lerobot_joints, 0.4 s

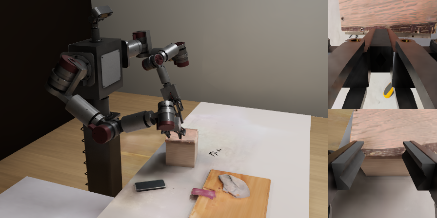R joints 148 -74 -83 -52 56 110 -80, 431 -132 175, -11 70 -70, 99 15 0, 44. L joints -7 91 8 -91 -71 80 -29, 405 51 184, 41 -9 -91, -91 -15 -39, 0. Camera 933 -1681 912, -32 88 -34, 94 34 0
{"right_j1.pos": 147.8, "right_j2.pos": -74.2, "right_j3.pos": -82.8, "right_j4.pos": -51.9, "right_j5.pos": 55.6, "right_j6.pos": 109.9, "right_j7.pos": -79.6, "right_grip.pos": 54, "left_j1.pos": -7.5, "left_j2.pos": 91.0, "left_j3.pos": 8.3, "left_j4.pos": -90.6, "left_j5.pos": -71.3, "left_j6.pos": 80.3, "left_j7.pos": -29.4, "left_grip.pos": 0}

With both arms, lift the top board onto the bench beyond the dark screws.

{"right_j1.pos": 147.5, "right_j2.pos": -73.8, "right_j3.pos": -82.7, "right_j4.pos": -50.7, "right_j5.pos": 55.8, "right_j6.pos": 109.5, "right_j7.pos": -81.3, "right_grip.pos": 54, "left_j1.pos": -7.0, "left_j2.pos": 90.1, "left_j3.pos": 8.7, "left_j4.pos": -92.4, "left_j5.pos": -70.3, "left_j6.pos": 80.2, "left_j7.pos": -30.6, "left_grip.pos": 0}
